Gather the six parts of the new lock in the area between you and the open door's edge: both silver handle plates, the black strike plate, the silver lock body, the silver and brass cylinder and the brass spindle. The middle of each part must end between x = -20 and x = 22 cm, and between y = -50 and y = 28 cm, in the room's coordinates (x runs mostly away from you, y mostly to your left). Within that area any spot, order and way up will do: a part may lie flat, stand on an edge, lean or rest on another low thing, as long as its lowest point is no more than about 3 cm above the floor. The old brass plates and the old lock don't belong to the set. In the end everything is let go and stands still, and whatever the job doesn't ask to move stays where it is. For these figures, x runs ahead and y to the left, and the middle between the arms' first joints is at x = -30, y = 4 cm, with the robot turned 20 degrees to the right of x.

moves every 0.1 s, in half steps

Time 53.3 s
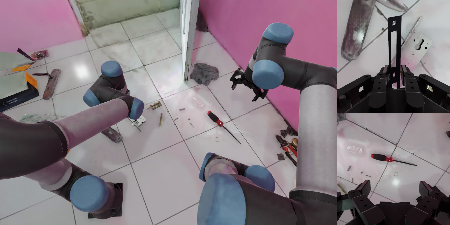C559 R576664366498600499578501437085 L444713378500600500526501597021

L631500337502532500490
L613506336502532500490
L592510350502530500490
L566512374500524500490
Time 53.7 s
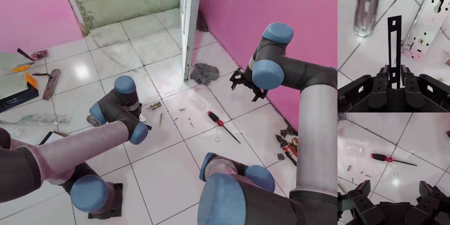C559 R576664366498600499578501437085 L457714361500600500537500593021

L545510408500518500490
L527506440500512500490
L515504465500506498490
L509502481
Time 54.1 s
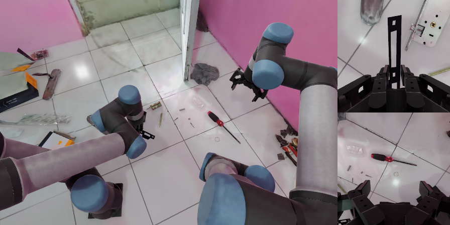C559 R576664366498600499578501437085 L462715350499600500544500590021

L505500492
L504500496
L504498498
L504498500
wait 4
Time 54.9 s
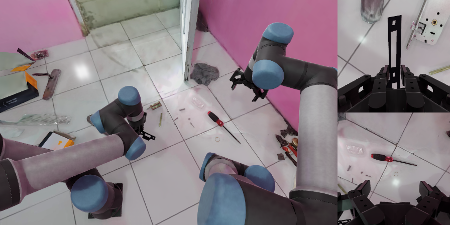C559 R576664366498600499578501437085 L463715349500600500544500590021

hold
L502514502
L504546506
L506588505
L502622502
L498636498
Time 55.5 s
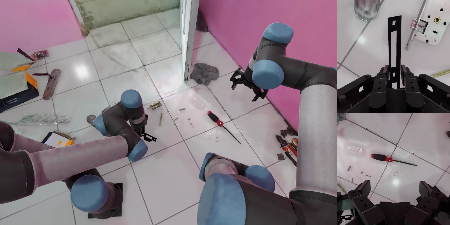C559 R576664366498600499578501437085 L464721350501600500544500590021

L494620495
L491586493
L491554493
L494530495
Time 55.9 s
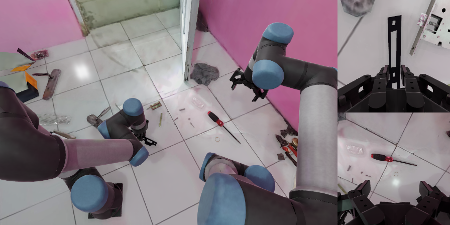C559 R576664366498600499578501437085 L464734350501600500544499590021

L496516496
L496510498
L498506498
hold
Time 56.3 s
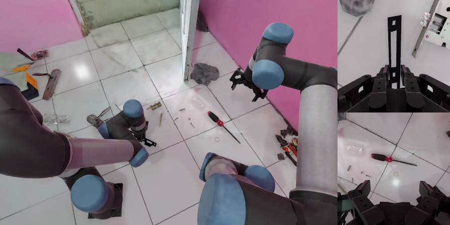C559 R576664366498600499578501437085 L463736349501600500544500590021

hold
hold
L500496500500500500540
L500496500500500500540
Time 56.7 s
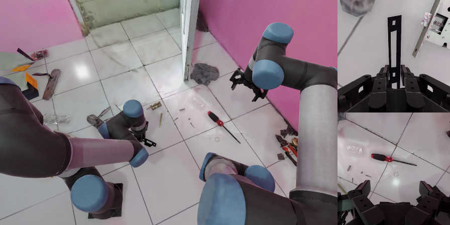C559 R576664366498600499578501437085 L463736349500600500544500590021

L500496500500500500540
L500496502500500500540
L502498502500500500540
L502498502500500500540
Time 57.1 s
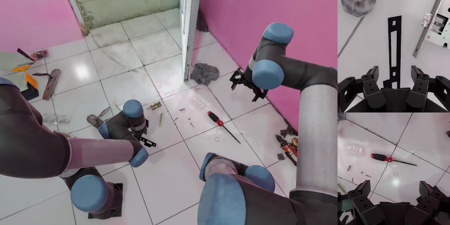C559 R576664366498600499578501437085 L463736349500600500544500590059

L502498502502500500525
L502500502502500500522
L500500502502500500518
L500500500500500500506
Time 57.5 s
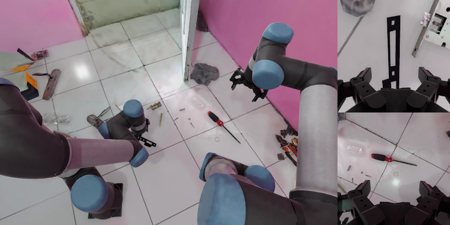C559 R576664366498600499578501437085 L463736349500600500544500590083

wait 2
L498500504
L502496522500492500500
L504490548500482500500
L505482584500468500500
L502474620500454500500
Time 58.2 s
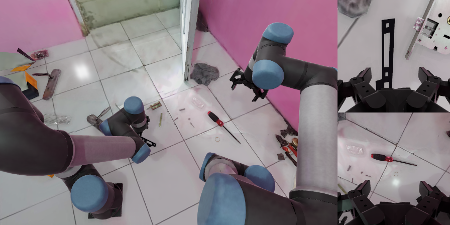C559 R576664366498600499578501437085 L464735354500600500539499592083

L493468659498442500500
L476462697498430500500
L452458729498418500500
L418456755498408500500
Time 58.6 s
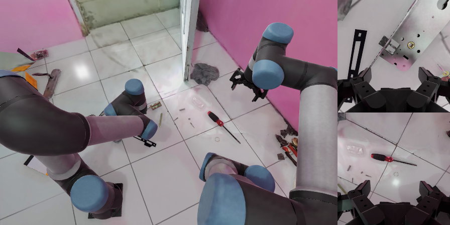C559 R576664366498600499578501437085 L463731372500600500517500599083

L426468703500426500500
L393468715500422500500
L356468726500416500500
L374476681498432500500
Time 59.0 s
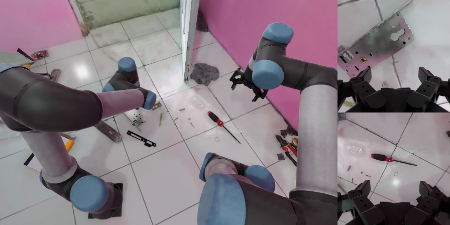C559 R576664366498600499578501437085 L451726403500600501479499598083

L329476698498422500500
L284476704498414500500
L316482661498430500500
L269484667498420500500
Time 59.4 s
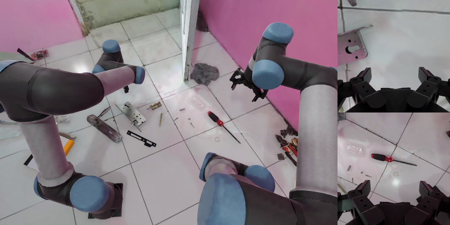C559 R576664366498600499578501437085 L430722426500600500449500586083

L323490619500440500500
L273490623500430500500
L223492621500420500500
L265494593498434500500
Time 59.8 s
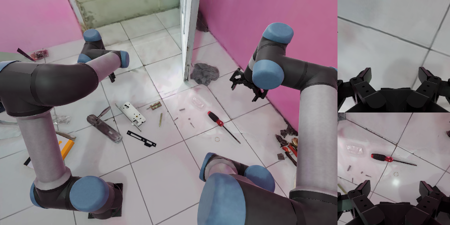C559 R576664366498600499578501437085 L404720442500600501427500568083

L222496585498426500500
L290498553498444500500
L251500544498436500500
L217502529500430500500
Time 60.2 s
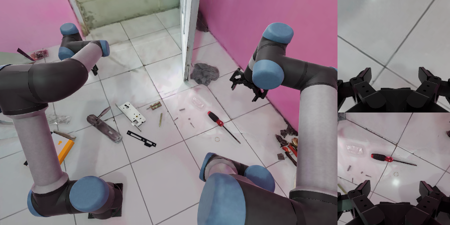C559 R576664366498600499578501437085 L376719450500600500411500546083

L267504517500444500500
L243506503500440500500
L242506485498440500500
L296508482498452500500
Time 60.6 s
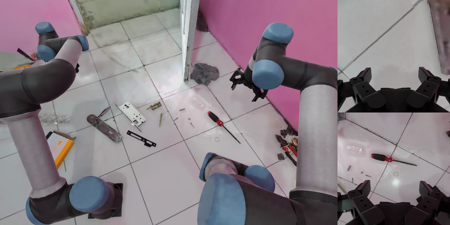C559 R576664366498600499578501437085 L346719452500600501403500522083

L295508472498452500500
L311510465498456500500
L328510462500460498500
L363510465500468498500
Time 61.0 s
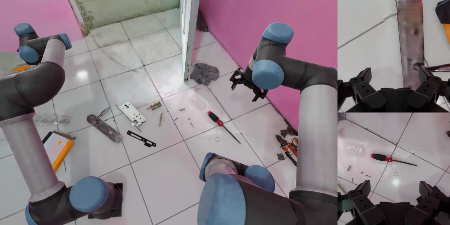C559 R576664366498600499578501437085 L323719449500600500400500504083

L406508474500478498500
L442508483500486498500
L469508488498492500500
L483508493
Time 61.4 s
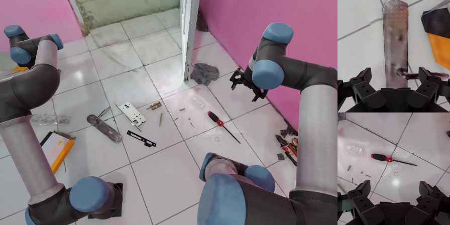C559 R576664366498600499578501437085 L315720447500600500400500497083

L490508495
L494508496
L494506496
L496504496
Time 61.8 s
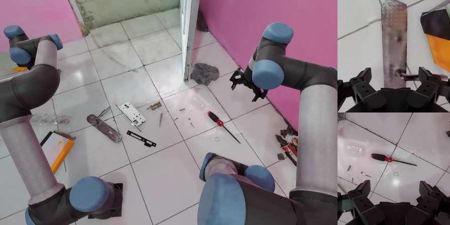C559 R576664366498600499578501437085 L314720446500600500400500496083

L498502498
hold
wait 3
L500536502
L500602498
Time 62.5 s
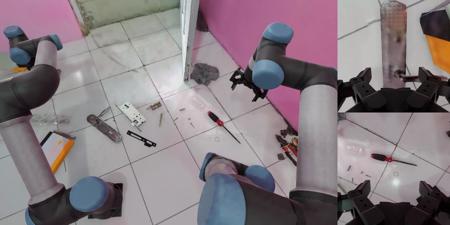C559 R576664366498600499578501437085 L314722446500600499400500496083

L502636496
L502622496
L502588494
L502552496
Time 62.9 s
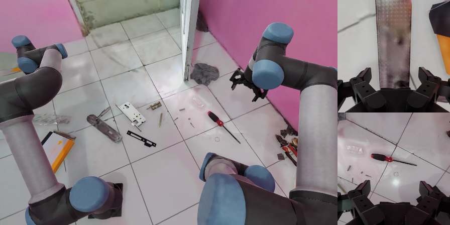C559 R576664366498600499578501437085 L314735446500600500400500496083

L502528496
L502516498
L500510498
L500506498
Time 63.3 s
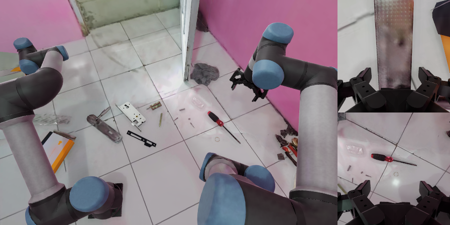C559 R576664366498600499578501437085 L314737446500600500400500496083

hold
hold
hold
hold
hold
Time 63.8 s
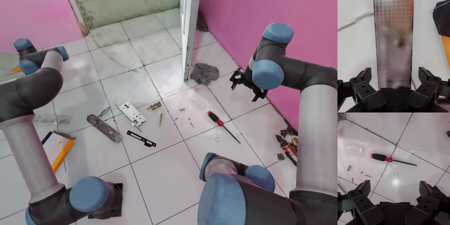C559 R576664366498600499578501437085 L314738445500600500400500496083

L500498500500500500460
L500496500500500500460
L500496500500500500460
hold
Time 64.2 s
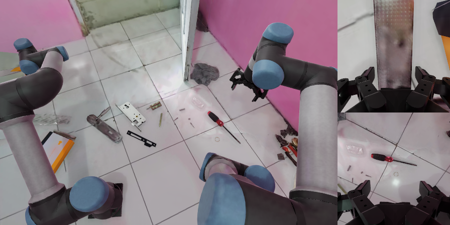C559 R576664366498600499578501437085 L314738445500600499400500496066

L500496500500500500460
L500498500502500500460
L500498500502500500460
L512494505502500500460
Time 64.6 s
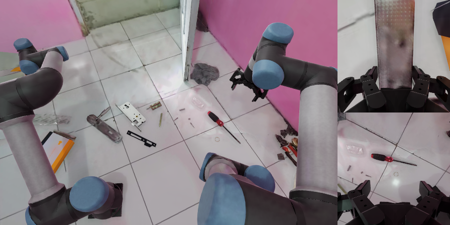C559 R576664366498600499578501437085 L314738445500600500400500496060

L548486518
L603472536500502500490
L673454554500506500490
L748436566500508500490
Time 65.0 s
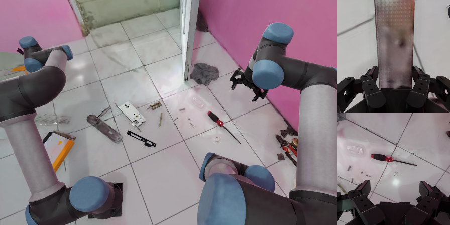C559 R576664366498600499578501437085 L324736448500600499400500497060

L715442555502508500490
L769432550502508500490
L706446535502506500490
L769434526502508500490
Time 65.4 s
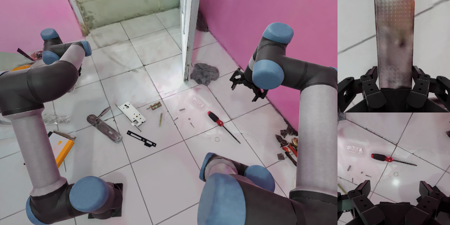C559 R576664366498600499578501437085 L352729454500600499400500500060

L712448517502506500490
L785434501502510500490
L724448496502508500490
L797436470502510500490
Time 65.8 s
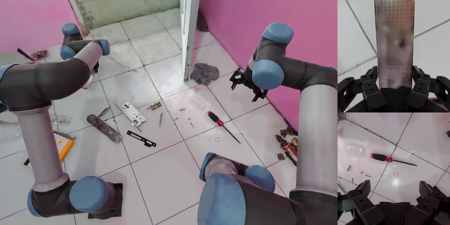C559 R576664366498600499578501437085 L381723455500600499400500503060

L732450471502508500490
L800438436502510500490
L732452445502508500490
L793442402502512500490
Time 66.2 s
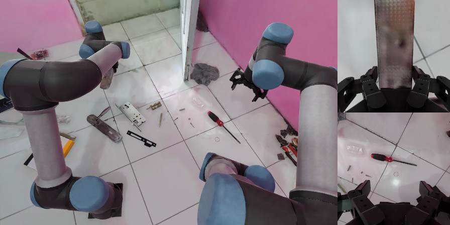C559 R576664366498600499578501437085 L412717449500600499400500507060

L724456418502510500490
L776450369502512500490
L710460393502510500490
L752456341502512500490
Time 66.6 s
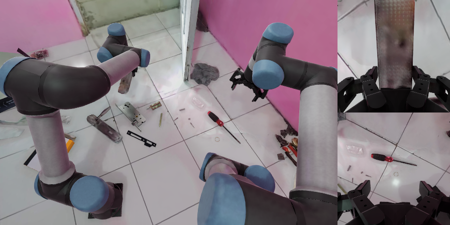C559 R576664366498600499578501437085 L442712436500600499401500511060

L690466372502508500490
L720466320502512500490
L665474358502508500490
L685476306502512500490
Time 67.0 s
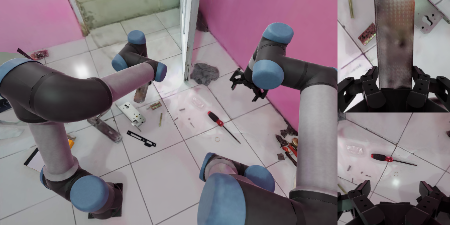C559 R576664366498600499578501437085 L466708418499600499401500515060

L638482348502508500490
L651484303502510498490
L648488267502512498490
L615492306502510498490
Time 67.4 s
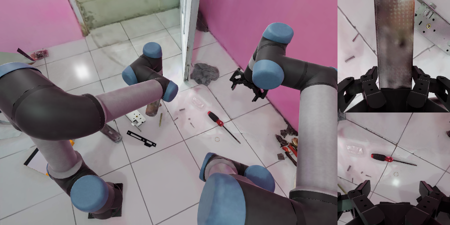C559 R576664366498600499578501437085 L484707395500600500402500519060

L607498283500512498490
L586504276500512500490
L572510269500512500490
L554516277500512500490
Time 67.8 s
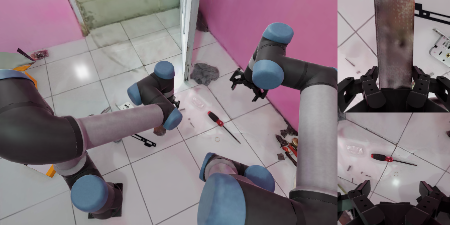C559 R576664366498600499578501437085 L495707369499600500403500523060

L536518300500512498490
L521518338502510498490
L513514383502508498490
L508508425
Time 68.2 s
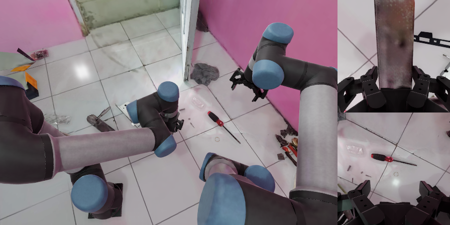C559 R576664366498600499578501437085 L498709348500600500404500527060

L505504457
L504502478
L503500490
L504498496
